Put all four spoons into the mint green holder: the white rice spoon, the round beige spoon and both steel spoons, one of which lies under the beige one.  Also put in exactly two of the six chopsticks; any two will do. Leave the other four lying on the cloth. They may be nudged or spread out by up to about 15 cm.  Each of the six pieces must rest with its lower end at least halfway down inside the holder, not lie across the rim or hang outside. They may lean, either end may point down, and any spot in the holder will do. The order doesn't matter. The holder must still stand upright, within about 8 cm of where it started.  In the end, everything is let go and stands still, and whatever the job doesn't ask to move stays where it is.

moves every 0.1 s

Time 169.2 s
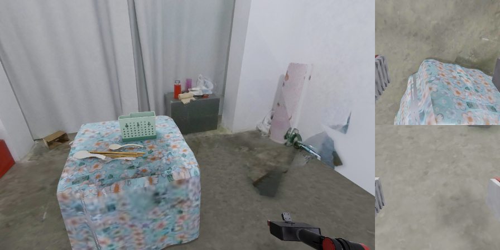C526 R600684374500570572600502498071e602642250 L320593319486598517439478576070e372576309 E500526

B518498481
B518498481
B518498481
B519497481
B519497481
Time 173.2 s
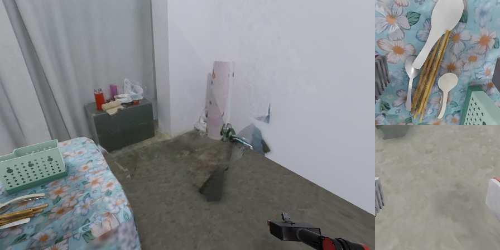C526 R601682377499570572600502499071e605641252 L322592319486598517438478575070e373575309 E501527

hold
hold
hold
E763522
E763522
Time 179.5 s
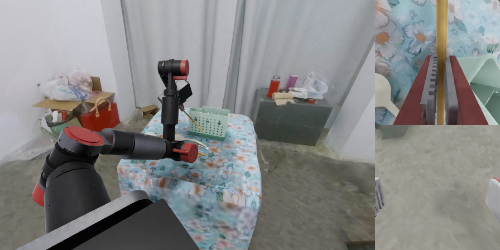C531 R668682243557570544559502419071e571641166 L496594455523576561580450532005e484597373 E553531

L588420531536541516496e498486511
L593425514535539516496e499485510
L590434499532535515496e499486509
L578448489527529513496e499488507
L559463485520521509496e499490505
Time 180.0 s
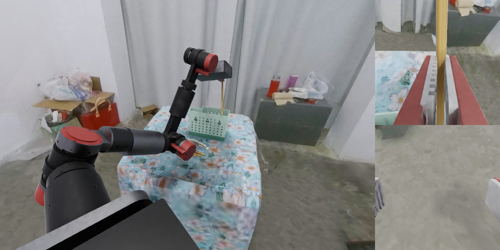C531 R668682243557570544559502419071e571641166 L541561457553544572585477452005e484591377 E553531

L535480489511512505496e500494503
L512493496504504502496e500498501
L502498499
hold
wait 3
L503502504505497502496
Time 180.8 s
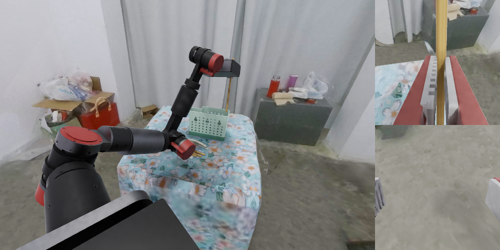C531 R668682243557570544559502419071e571641166 L547556455555540573582485445005e484590378 E553531

L506504508509493505496
L508508507510491507496
L508508507510492506496
L505506505506495504496
L502509501502498502496
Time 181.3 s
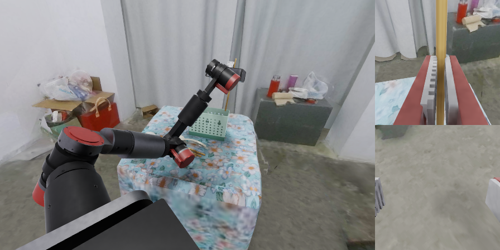C531 R668682243557570544559502419071e571641166 L549559459542532585589500455005e485594375 E553531

L500512499
L500515498
L500515498
L500515498
L499515498
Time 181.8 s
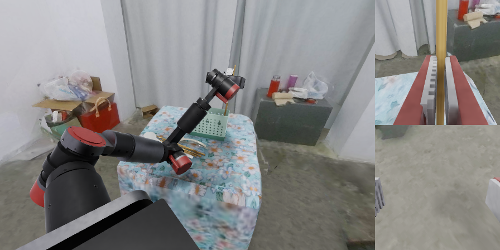C531 R668682243557570544559502419071e571641166 L550567458542533585589501455005e483599374 E553531

L499515499
L500511499
L500511499
L500513498
L500515498
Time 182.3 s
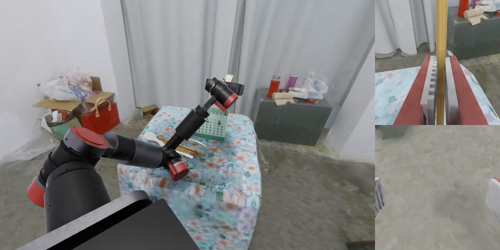C531 R668682243557570544559502419071e571641166 L549573457542533585589501455005e481604372 E553531

L499515499
L499514499
L500514498
L500514498
L499512499
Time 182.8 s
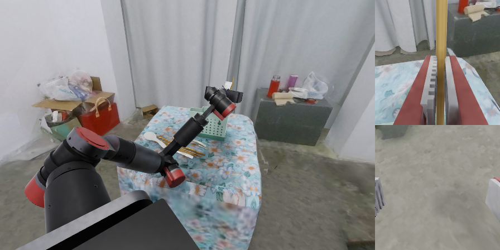C531 R668682243557570544559502419071e571641166 L549581456542533585589501455005e478610369 E553531

L499511499
L500513499
L500515498
L499514498
L499514499
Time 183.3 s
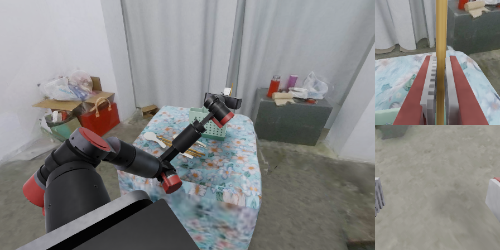C531 R668682243557570544559502419071e571641166 L549587456542533585589501455005e476613367 E553531

L500514499
L500514498
L500512498
L500508499
L500504500
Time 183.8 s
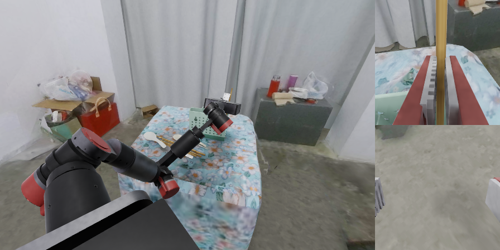C531 R668682243557570544559502419071e571641166 L549593455542533585589501455005e474617365 E553531

L500501500500500499522
L500500500500500499522
L500500500500500500515
hold
hold
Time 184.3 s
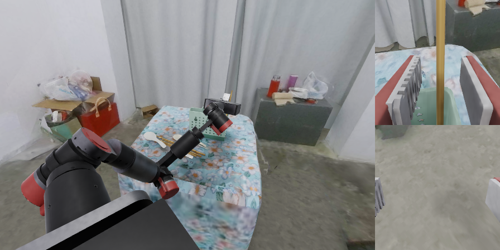C531 R668682243557570544559502419071e571641166 L549593455542532585589501455026e474617364 E553531

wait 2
L498498496
L497497493
L496497493
L497497494
L497497494
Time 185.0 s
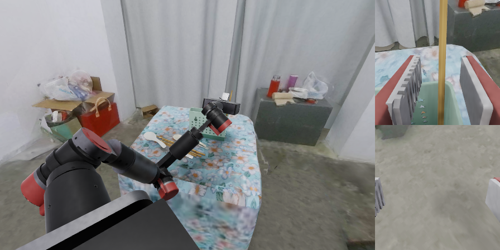C531 R668682243557570544559502419071e571641166 L547591452542532585590500456026e473618364 E553531

L498498497
L498494497500507500540
L498489495500513500540
L497492497500509500534
L498492497500509500522
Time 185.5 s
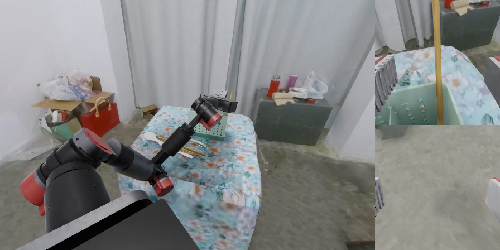C531 R668682243557570544559502419071e571641166 L546588451552532579584500445060e468618367 E553531

L497489495500513500510
L497492497500509500500
L499498500
hold
hold
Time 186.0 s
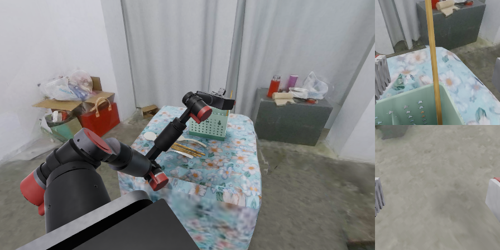C531 R668682243557570544559502419071e571641166 L545585449561532572576500436070e463616371 E553531

hold
L491501508498496501500e501498501
L465506531494487502500e502492506
L429512555489476502500e503486510
L397517563483466501500e504480514
L371527555476459499500e504474518
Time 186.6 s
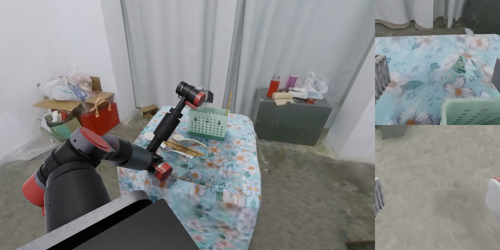C531 R668682243557570544559502419071e571641166 L511594472528552581596493472070e464610375 E553531

L361537532470456496500e504470519
L368547502465456492500e504467519
L389552472462459488500e503466517
L419550449461464486500e501467515
L450542439463471485500e500470513
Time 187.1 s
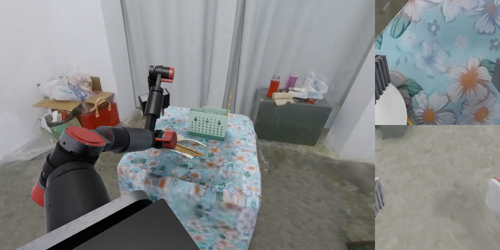C531 R668682243557570544559502419071e571641166 L453620463493594533584488552070e465594384 E553531

L476531440468479486500e499475510
L492518451475485488500e499481507
L498507473486492493500e499489504
L500502490495498498500e500495501
hold
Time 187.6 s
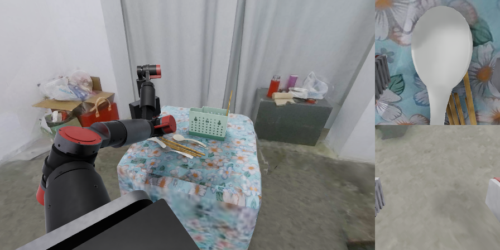C531 R668682243557570544559502419071e571641166 L448627446502600502572497570070e465587387 E553531

hold
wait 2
L500506500
L500512501499501500500
L500514501498502501500
L500514501
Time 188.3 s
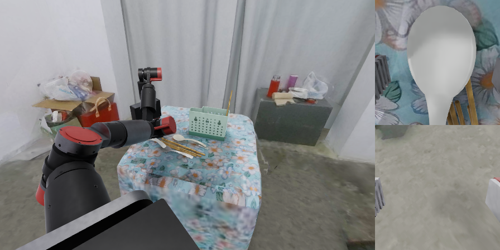C531 R668682243557570544559502419071e571641166 L449630447501600501572498569070e465588386 E553531

L500509501
L500508500
L500511500e494510498
L501511500e494509498
L501509500
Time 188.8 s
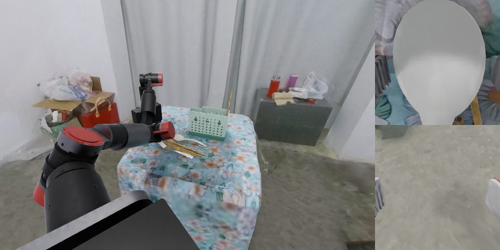C531 R668682243557570544559502419071e571641166 L449636447502600500573498568070e464592385 E553531

L500505500
L500503500
L500502500500500500460
L500500500500500500460
L500500500500500500460
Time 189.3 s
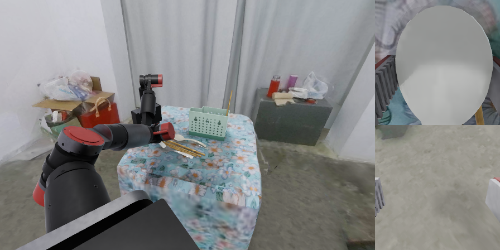C531 R668682243557570544559502419071e571641166 L449637447501600501573499568055e463592385 E553531

L500500500500500500460
L500500500500500500460
L499500500500500500460
L500494500
L500488500
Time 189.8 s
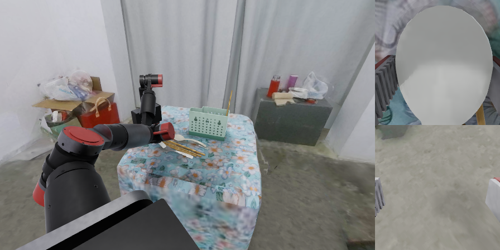C531 R668682243557570544559502419071e571641166 L449636446501600500573499568055e463592385 E553531

L500491500
L500490499502500498490
L500487499504499495490
L500487499505499494490
L500492499504500497490
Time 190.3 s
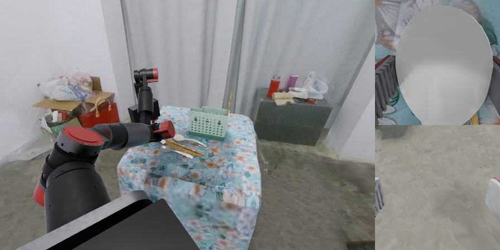C531 R668682243557570544559502419071e571641166 L448630446507600506572491569055e464591385 E553531

L500492499504500497490
L500488499504499495490e496503500
L500486499505499494490e495503500
L499492499503499497490
L500498499
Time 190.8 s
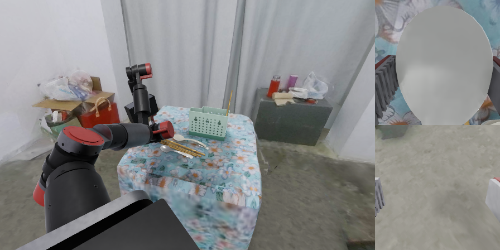C531 R668682243557570544559502419071e571641166 L449625446514598513570481569055e463592385 E553531

hold
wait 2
L503497506504503502490e503502498
L512487521514510508490e512506494
L528471538525518514490e522510489
L550451548535526518490e530513483
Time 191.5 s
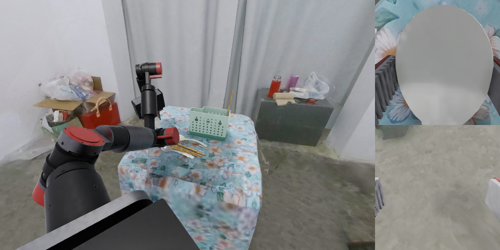C531 R668682244557570544559502419071e571641166 L457615458505592538585476547055e470595382 E553531

L573430545542531520490e536514478
L593411530545533519490e538514474
L600403507544531516490e535512473
L593406487540527511490e530510474
L574422476532520507490e523507478
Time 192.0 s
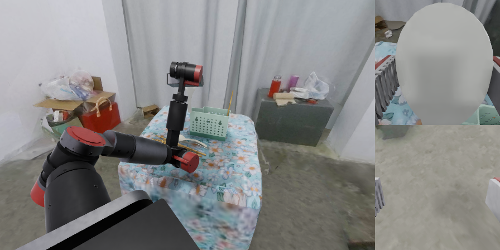C531 R668682243557570544559502419071e571641166 L505568463522541589598493479055e486601369 E553531

L544451479520512503490e514504486
L516483491507505501490e506501494
L503497498
hold
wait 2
L499504502507500498490
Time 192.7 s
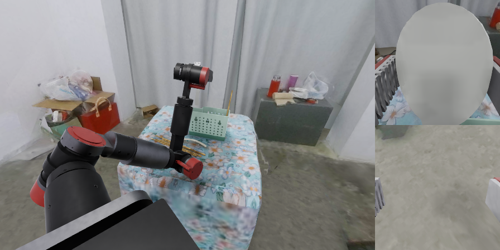C531 R668682243557570544559502419071e571641166 L512559460528528592596497471055e488604365 E553531

L498508503514500497490
L498515502514501497490
L498515501513502497490
L498513501510501498490
L500514500504500500490
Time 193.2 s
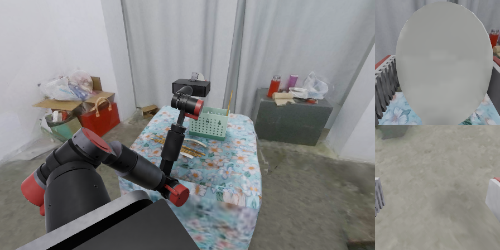C531 R668682243557570544559502419071e571641166 L511566461531507595595499469055e478621355 E553531

L500515499
L499514499
L499515499
L500514499
L500515499
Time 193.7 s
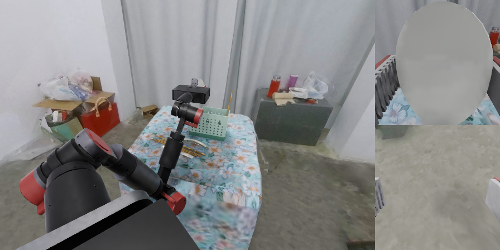C531 R668682243557570544559502419071e571641166 L511572460531506595595499469055e476626350 E553531

L500514499
L500514499
L499514500
L499515499
L500514499
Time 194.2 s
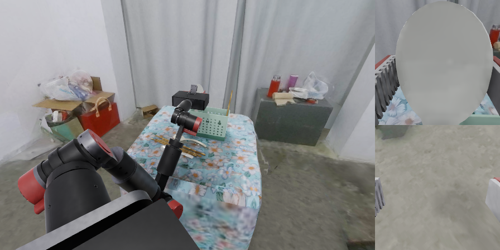C531 R668682243557570544559502419071e571641166 L511579460531505595595499469055e474629345 E553531

L500515499
L500515499
L500515499
L500514499
L499514499
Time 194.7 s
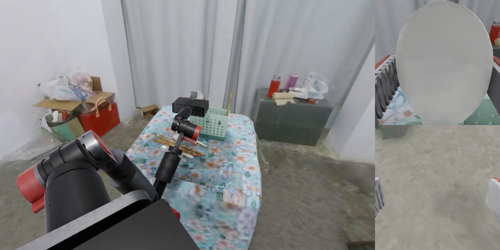C531 R668682243557570544559502419071e571641166 L511586459531505595595499469055e471632340 E553531

L499514499
L500515499
L500515499
L500515499
L500514499
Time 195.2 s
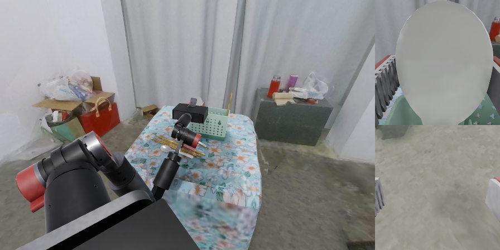C531 R668682243557570544559502419071e571641166 L511594459530505595595499470055e470635336 E553531

L499509499
L499505500
L500502500500500500516
L501501500500500500516
L500500500500500500512
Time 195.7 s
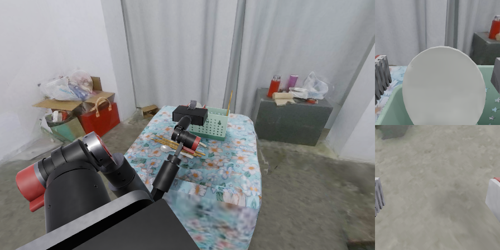C531 R668682243557570544559502419071e571641166 L511596459530505595595499470069e469635334 E553531

hold
hold
hold
hold
L498498494
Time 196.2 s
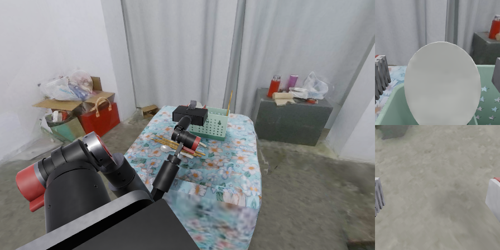C531 R668682243557570544559502419071e571641166 L510596459530506595595499470070e469635334 E553531

L497497489
L497498487
L498499493
L496497495494503502460
L493494494488506505460
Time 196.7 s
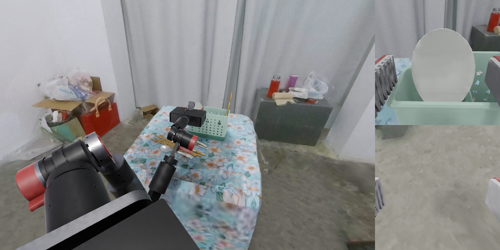C531 R668682243557570544559502419071e571641166 L508597454533514594594499467054e467636335 E553531

L495494496492504503468
L495493496493504503480
L492494493488505505492
L495494496492504503500
L495492496493504503500
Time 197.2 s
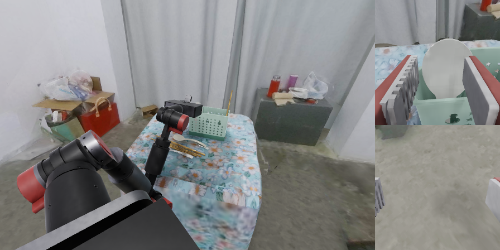C531 R668682243557570544559502419071e571641166 L505592452538528588592500461030e464631350 E553531

L493493493488506505500
L496495496492504503500
L495494496492504503500
L492494493488505505500
L494492496493503503500
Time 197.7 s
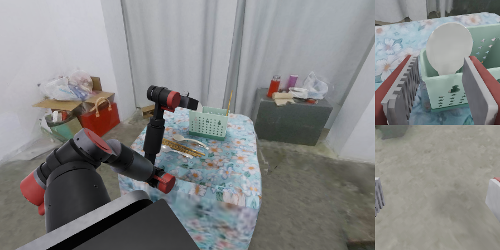C531 R668682243557570544559502419071e571641166 L502590448542548577588499452029e465620365 E553531

L499496500
hold
hold
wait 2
L496501503498498499500e502498501
L485504511493491495500e507494503
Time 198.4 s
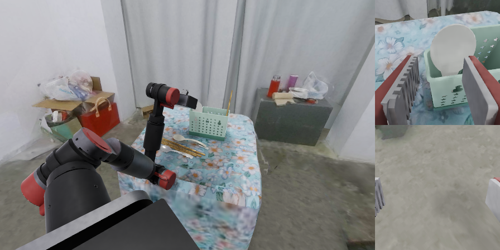C531 R668682243557570544559502419071e571641166 L500590450540551576589497455029e467617367 E553531

L471510519487483489500e513489505
L461515522482476484500e519483507
L457523520476470480500e524477508
L461532512472468477500e527471509
L470539500469467475500e527468507
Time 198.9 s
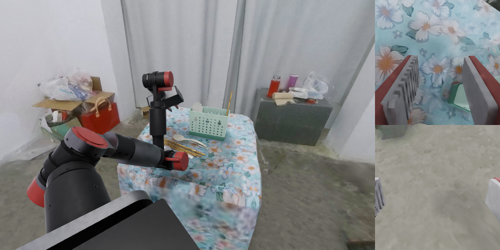C531 R668682243557570544559502419071e571641166 L479604458524572565589457514029e477606371 E553531

L485544488465468474500e528463507
L502542477464472476500e527460506
L518536469464477478500e524460504
L529526465467481482500e520461503
L534517463470486486500e517465500
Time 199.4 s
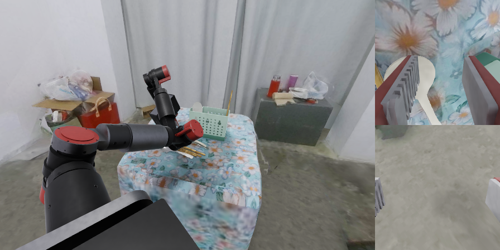C531 R668682243557570544559502419071e571641166 L485623444534591522549463579029e490587373 E553531

L535508466475491489500e514469500
L527502475482495493500e509477500
L516499485490497496500e505486500
L506499495496499498500e502495500
hold
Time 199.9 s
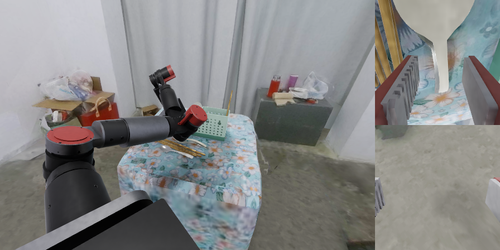C531 R668682243557570544559502419071e571641166 L495625434542591503541479589029e494578373 E553531

hold
hold
hold
L502506500500497500500
L504511501500495500500
L505513501500495500500
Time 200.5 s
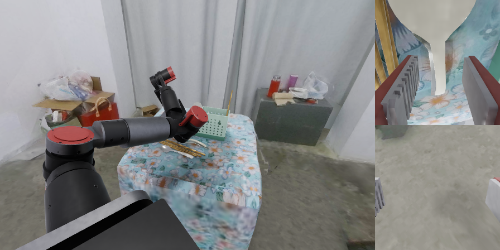C531 R668682243557570544559502419071e571641166 L496627434542590504536479591029e495579372 E553531

L505513501500497500500e496523496
L505512500e492526498
L503510500
L502507500
L502504500
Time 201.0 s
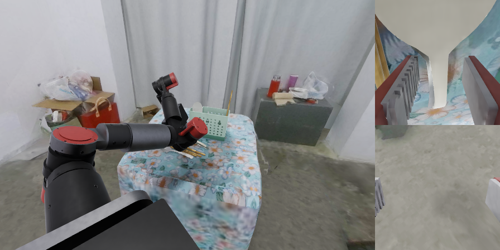C531 R668682243557570544559502419071e571641166 L498632435542590505534479591029e493587370 E553531

L502503500e493513500
L501502500500500500471e493512501
L500502499500500501471
L500500500500500501481
L500500500500500500489
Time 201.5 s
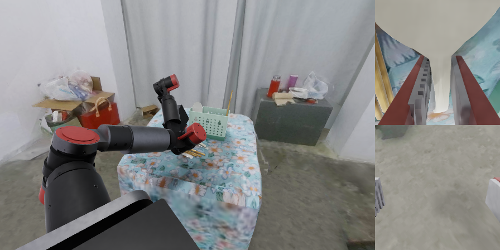C531 R668682243557570544559502419071e571641166 L498633434542591505534479592012e492590370 E553531

L500500500500500500489
L500500500500500500489
L500494500
L500488500
L500491500
L499492497504497499490e500513494
L498490494508494498490e505520486
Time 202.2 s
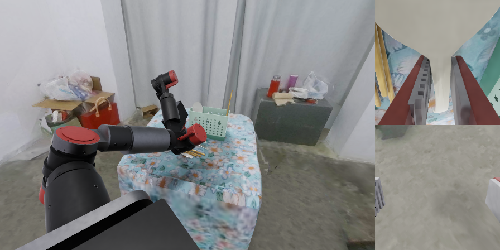C531 R668682243557570544559502419071e571641166 L498628434543590511531474592012e493590369 E553531

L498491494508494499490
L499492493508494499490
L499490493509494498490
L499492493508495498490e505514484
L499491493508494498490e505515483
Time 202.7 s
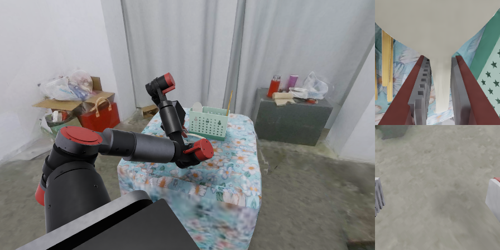C531 R668682243557570544559502419071e571641166 L497623431544585530519459589012e497597360 E553531

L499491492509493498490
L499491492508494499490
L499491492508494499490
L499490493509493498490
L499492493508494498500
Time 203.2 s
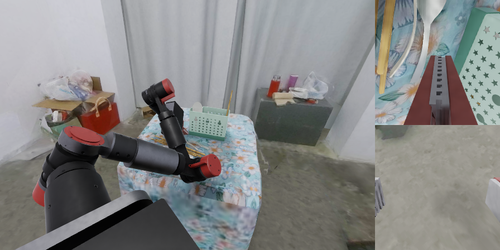C531 R668682243557570544559502419071e571641166 L496617427542577548507445583000e502602350 E553531

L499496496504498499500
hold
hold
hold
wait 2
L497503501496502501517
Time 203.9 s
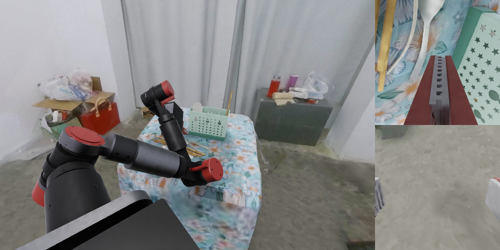C531 R668682243557570544559502419071e571641166 L496617426541577549506444583003e502602348 E553531

L494506502492503502517
L492506503492503503511
L493504503494503502500
L494504502494502501500
L495504502494502502500
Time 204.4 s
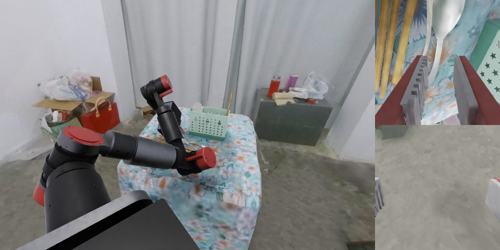C531 R668682243557570544559502419071e571641166 L492621427540584536513456589017e498600357 E553531

L495503502495502502500
L495503502495502501500
L496503502496502501500e490501511
L496503502496502501500e490502509
L497501501497501501500
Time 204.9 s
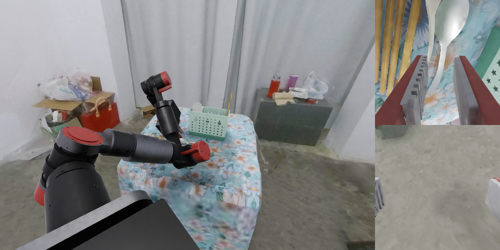C531 R668682243557570544559502419071e571641166 L491622428540587528518463591017e494598363 E553531

L497501501497501501500
L497502501497501501500
L497502501497501501500
L497502501497501501500
L497502501497501501500e491502507
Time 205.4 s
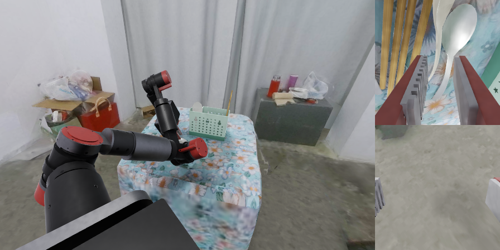C531 R668682243557570544559502419071e571641166 L489623428538590522520469593017e492598366 E553531

L497502501497501501500e490502508
L497502502497502501500
L497503501496502501500
L496502501496501501500
L498501501
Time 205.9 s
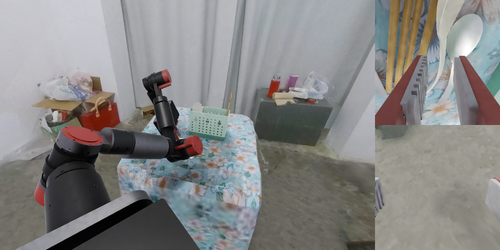C531 R668682243557570544559502419071e571641166 L487625429536592515523475594017e489598369 E553531

hold
hold
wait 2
L501502500503501498495
L502504501506502496495
L503504501507502496500
